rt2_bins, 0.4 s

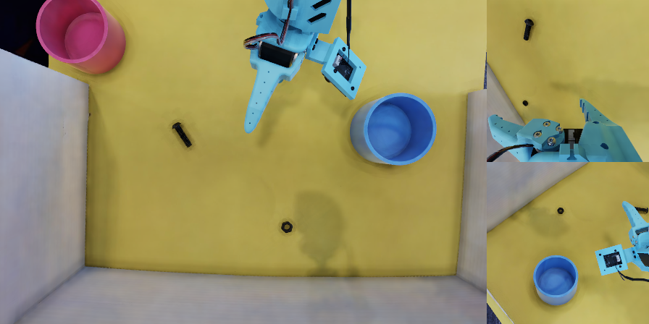R 163 -14 53, 47 -3 -88, -82 34 -45, 92. Camera 233 -41 446, 4 -1 -100, -5 100 -1

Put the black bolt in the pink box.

0 144 103 128 129 151 97 116
